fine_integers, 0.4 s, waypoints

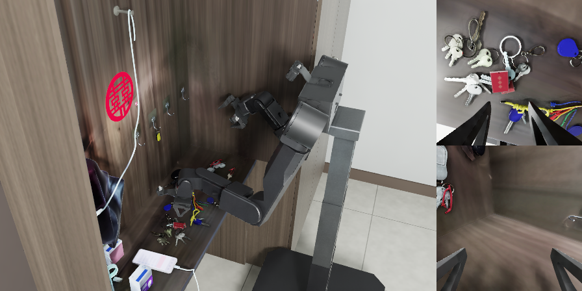R 440 -234 269, 79 -2 -61, 61 0 79, 99. L 456 227 82, 17 4 -98, 37 -93 3, 45. Camera -212 1463 1355, 31 -76 -56, -93 -38 0
43964,-23389,26932,16767,16626,8092,9903,45582,22696,8231,-30681,-5955,-2732,4469

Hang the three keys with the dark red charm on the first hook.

43889,-23192,26732,16767,16630,8098,9903,45575,23773,8231,-30464,-6105,-2729,4575
